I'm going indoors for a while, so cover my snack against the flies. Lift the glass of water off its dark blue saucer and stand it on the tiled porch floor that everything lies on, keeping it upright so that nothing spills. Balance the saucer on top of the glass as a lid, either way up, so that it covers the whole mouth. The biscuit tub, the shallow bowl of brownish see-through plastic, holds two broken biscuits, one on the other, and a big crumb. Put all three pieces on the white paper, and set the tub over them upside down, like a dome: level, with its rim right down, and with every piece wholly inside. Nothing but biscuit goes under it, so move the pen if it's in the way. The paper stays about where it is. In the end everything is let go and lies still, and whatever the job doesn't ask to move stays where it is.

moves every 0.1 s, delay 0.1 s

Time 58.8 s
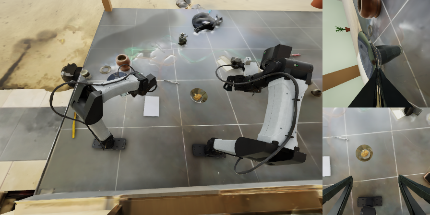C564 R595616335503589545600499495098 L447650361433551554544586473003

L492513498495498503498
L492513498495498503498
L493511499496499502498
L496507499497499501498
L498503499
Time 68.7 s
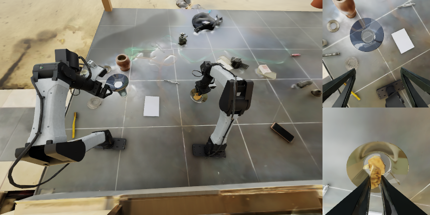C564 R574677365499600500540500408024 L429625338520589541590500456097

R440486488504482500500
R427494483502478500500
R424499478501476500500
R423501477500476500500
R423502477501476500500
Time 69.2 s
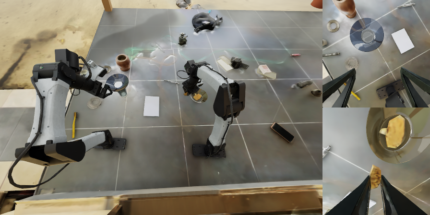C564 R548672360498600503563503423024 L429625338520589541590500456097

R422503480501476500500
R422506481500476500500
R423511480499475499500
R424512478498475498500
R426511479499476498500
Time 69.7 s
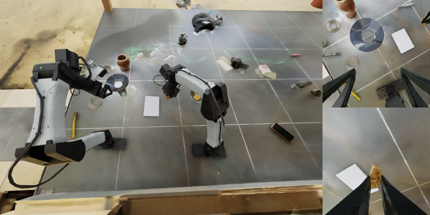C564 R514671354495600506585507448024 L429625338520589541590500456097

R427511480499476499500
R437512482499478499500
R445513484500480499500
R459519487499485498500
R468525489499488498500
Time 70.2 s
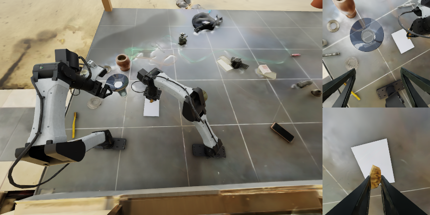C564 R487672348494600505597507475024 L429625338520589541590500456097

R482533492499493498500
R492538493498496497500
R498534493498497497500
R503535490497498495500
R504530489496498495500
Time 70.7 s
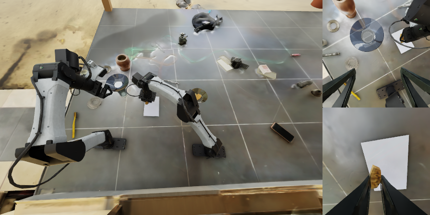C564 R480679348491599506598510481024 L429625338520589541590500456097

R504524489496498495500
R503520490497498496500
R502520490497498496500
R503520489497498496500
R503519490497498496500
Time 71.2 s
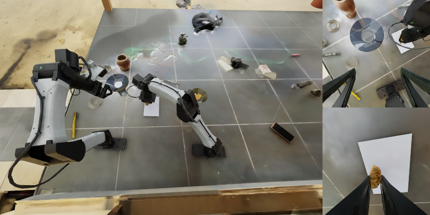C564 R480682347492600506598509482024 L429625338520589541590500456097

R502515491497498496500
R500509494498498498500
R500505497
hold
hold
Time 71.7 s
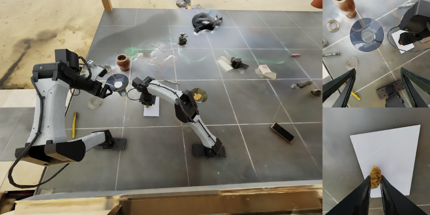C564 R480686345495600503598505483024 L429625338520589541590500456097

hold
R501500499500500500514
R501500499500500500511
R500499500500500500505
R498496501
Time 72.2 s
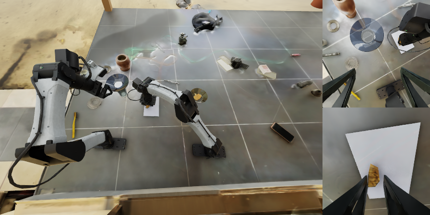C564 R481687344496600502599504484035 L429625338520589541590500456097

R498496502
R498496502
R494490505502501503500
R490484508504501505500
R493471507504500504500
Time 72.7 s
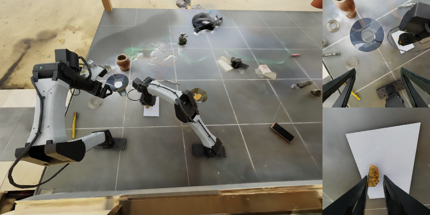C564 R481686345496600503599505484035 L429625338520589541590500456098

R498460505503501503500
R514462506503503502500
R527469510503506502500
R551475513503510501500
R566477520504513501500
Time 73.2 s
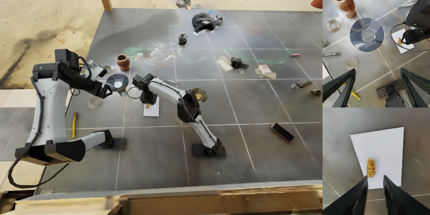C564 R484680344496600502598504482035 L429625338520589541590500456098

R579479522504515500523
R583482521504514499523
R584485519504514498511
R584487519504513497500
R584487519504513496500
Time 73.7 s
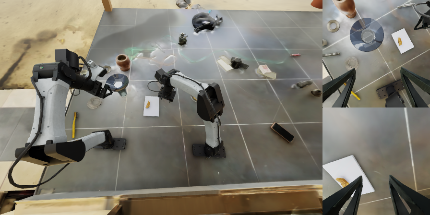C564 R515676351497600503593504462057 L429625338520589541590500456098

R585488519504513496500
R585488518505513496500
R585489517505512496500
R578489515504511496500
R572490513504509496500
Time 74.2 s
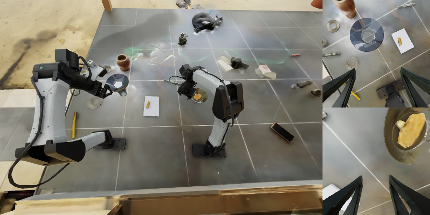C564 R549675358501600503583501444057 L429625338520589541590500456098

R559490510504507496500
R550490508504506496500
R536490506504504496500
R527490504504503497500
R517490503504501497500
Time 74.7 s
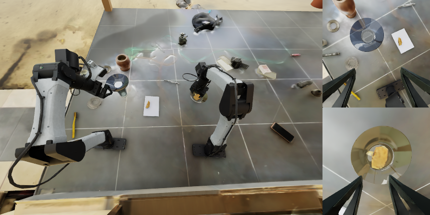C564 R569675361504600503577499436057 L429625338520589541590500456098

R512490503503501497500
R509490502503501497500
R509490502504501498500
R509490502504501498500
R509490502503501498500
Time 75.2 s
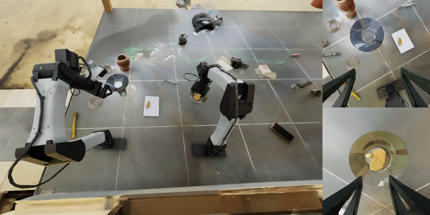C564 R570675361505600503577499436057 L429625338520589541590500456098

R508491502503502498500
R505494501
R502496501
hold
hold
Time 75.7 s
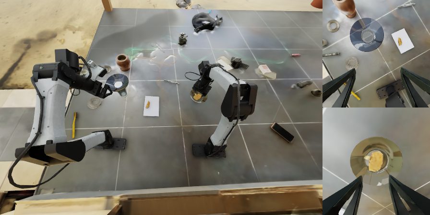C564 R572673362507600506576499435057 L429625338520589541590500456098

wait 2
R502508501498501502500
R503514503496502503500
R505525505494502506500
R503535507491502508500
R499539507492501507500
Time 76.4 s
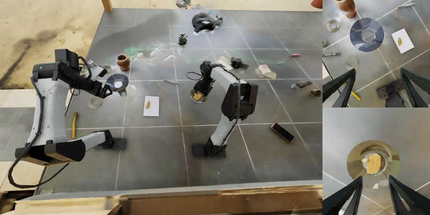C564 R575675362506600504574498433057 L429625338520589541590500456098

R495535507496499506500
R492525506498498505500
R493523500497498504500
R494523495495498503500
R495521493494498503500
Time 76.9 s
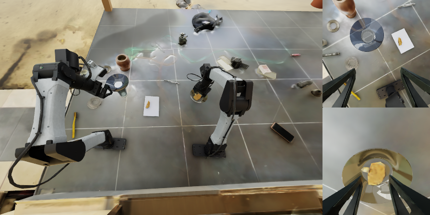C564 R576682366502600504573501432057 L429625338520589541590500456098

R495518493494498503500
R495517494494498503500
R495517494494498503500
R495517494494498503500
R496513495496499502500
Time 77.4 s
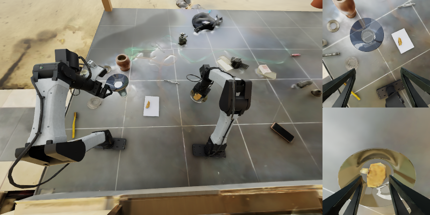C564 R575685365502600501573500432057 L429625338520589541590500456098

R497506497
R498502498
R499502498
R499502498
hold
hold
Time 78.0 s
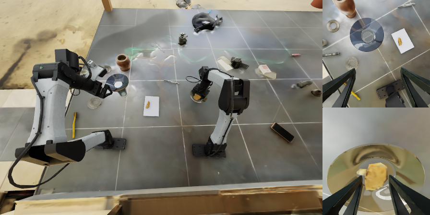C564 R575687364500600499574499433057 L429626338520589541590500456098

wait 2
R500500501500500500495
R500500501500500500495
R500500501500500500493
R500500501500500500493
R500500501500500500493
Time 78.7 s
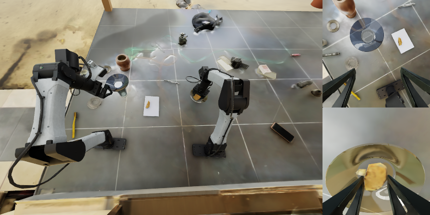C564 R575687364500600499574499433049 L429626338520589541590500456098

R500499501500500500493
R500500501500500500493
R500500501500500500495
R500500501500500500506
hold
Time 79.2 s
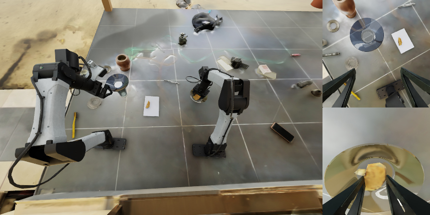C564 R575687364500600499574499433046 L429626338520589541590500456098

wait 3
R500493506502500500500
R500487511505500500500
R500475510505500500500
R500462507504500500500
R495454504504499500500
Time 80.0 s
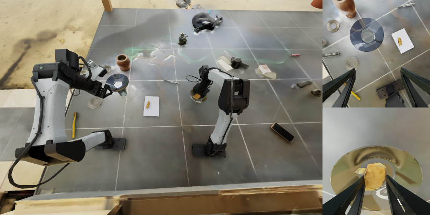C564 R575685365500600498574499433046 L429626338520589541590500456098

R489449504506498501500
R474457500507494501500
R458465498509490501500
R439474491507486501500
R430480484505485500500
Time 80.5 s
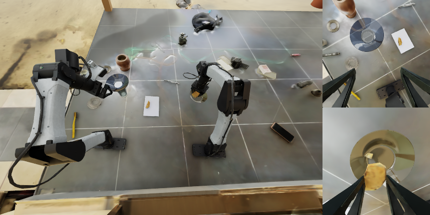C564 R566677363500600498579498439046 L429626338520589541590500456098

R426484479504485500500
R426486477503485501500
R428487477503486501500
R428488479503486501500
R425489483503487501500
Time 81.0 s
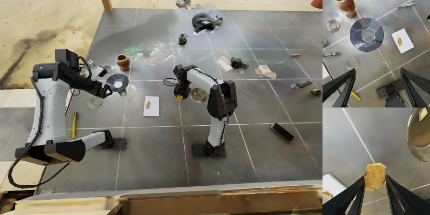C564 R535675355501600498593499463046 L429626338520589541590500456098

R425495482501486501500
R429498482501487500500
R433497483501488501500
R442496486501489501500
R449497488501490501500
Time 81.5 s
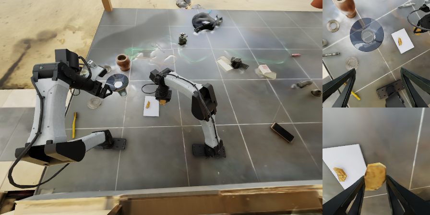C564 R505676347501600498599498486046 L429626338520589541590500456098

R462504492501494501500
R471511494502496502500
R484517496
R491520498
R498518496
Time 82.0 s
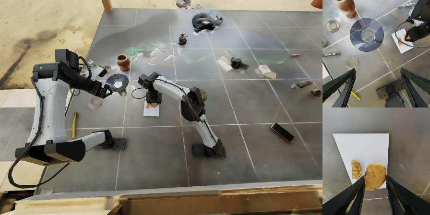C564 R491681345500600499600500495046 L429626338520589541590500456098

R502517493
R501510494
R501506494
R501503494
R500503495
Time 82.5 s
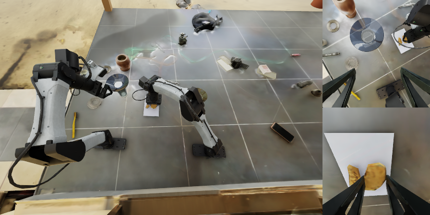C564 R491685345500600499600500495046 L429626338520589541590500456098

R500503495
R500501496
R500500497
hold
R500497500
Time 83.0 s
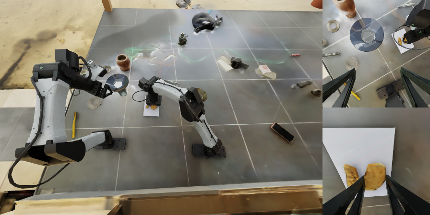C564 R492687343501600498600499494046 L429626338520589541590500456098

R500497500
R500497500
R500497500
R500497500
R500497500
R500497500
R500497500
R500497500
R500497500
R500497500
R500497500500500500514
R500498500500500500507
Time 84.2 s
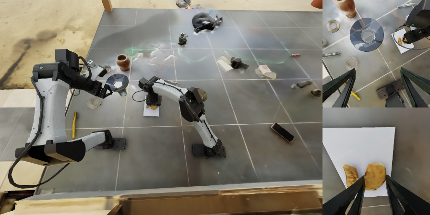C564 R492687343501600498600499494049 L429626338520589541590500456098

R499497501
R500497502
R499498502
R499498502
R499498502
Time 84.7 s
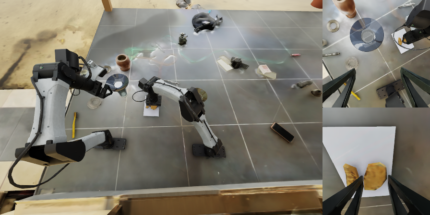C564 R491687343501600498600499494053 L429626338520589541590500456098

R496492505502500502500
R492486508504500504500
R493473508504500504500
R495462507503500504500
R508461510504497504500
R521465514505494504500
R541477516504490503500
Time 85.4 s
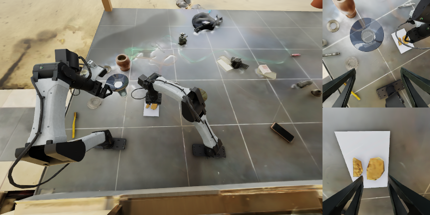C564 R492678343499600500600501495053 L429626338520589541590500456098

R560491519502487500500
R571501522502483499472
R576504522502479498472
R577502520502476498487
R577500520502475499500
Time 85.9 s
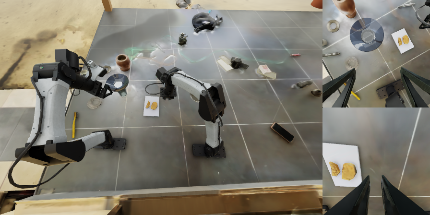C564 R517673351497600503600503507026 L429626338520589541590500456098

R576500520503474499500
R575501520503473499500
R574502518502473499500
R573503518502473500500
R566503516502474500500
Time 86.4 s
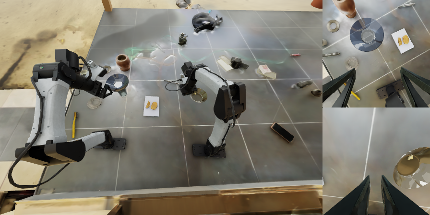C564 R550672360498600506596500528026 L429626338520589541590500456098

R558503514501475501500
R544502511501478501500
R535502510501480502500
R523502509501484502500
R516502510501488502500
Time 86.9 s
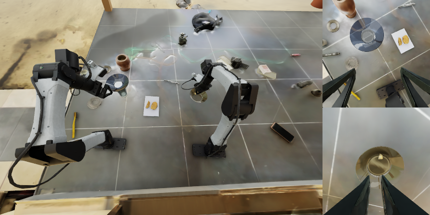C564 R573672364498600507588499547026 L429626338520589541590500456098

R507503508500491502500
R502504506500494503500
R500506505499496503500
R500507504499497503500
R501507504499498502500
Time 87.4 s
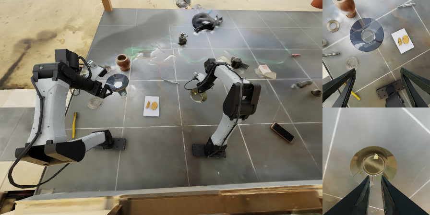C564 R575671365497600508584498554026 L429626338520589541590500456098

R501507503498498502500
R501507503
R500506502
R500503501
hold
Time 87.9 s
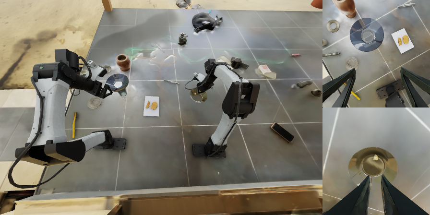C564 R575673366496600507583500555026 L429626338520589541590500456098

hold
hold
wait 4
R498509503498503499500
R496517506496505497500
R494527507493507496500
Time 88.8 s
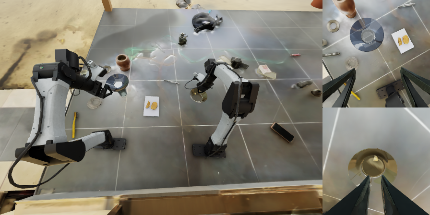C564 R575673367495600507583500556026 L429626338520589541590500456098

R494531508492509494500
R493528507495507494500
R494524507498504495500
R497517506500503496500
R498513507501502497500
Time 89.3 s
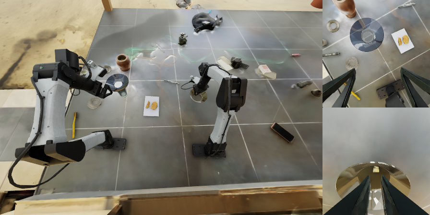C564 R574685369498600497587504550026 L429626338520589541590500456098

R498508505501501497500
R498504504502501497500
R497501504502501498500
R497500503502501498500
R497500502
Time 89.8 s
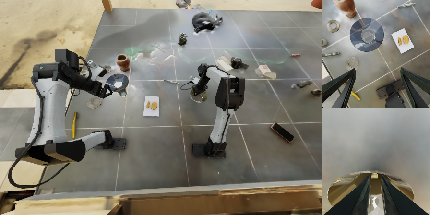C564 R574688370498600497587503549026 L429626338520589541590500456098

R497500502
R498500501
hold
hold
hold
